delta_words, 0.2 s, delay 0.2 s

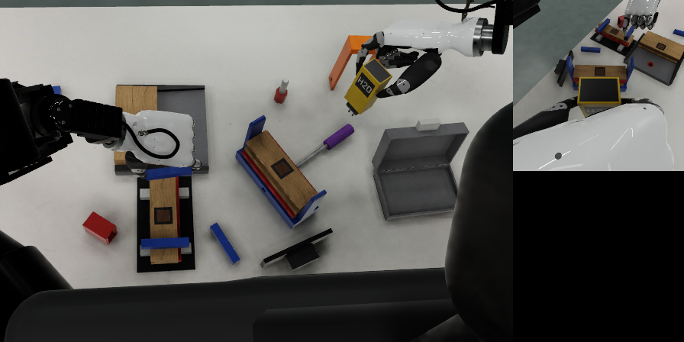R 274 657 447, -59 65 -48, -63 0 78, 39, tips -36 116 223, -30 171 204, -40 120 159, -60 125 150, -80 130 142. L -30 801 346, 8 99 -13, 98 -6 19, 73, tips 35 98 227, 27 187 204, 41 123 159, 61 128 151, 82 134 144. Camera 879, 13 91 40, 99 -14 0

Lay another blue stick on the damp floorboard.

R right 0 close 39t500499500i500499500l500500500 L left 7 down 3 near 15 cw 6 tipleft 2 close 45i500500500
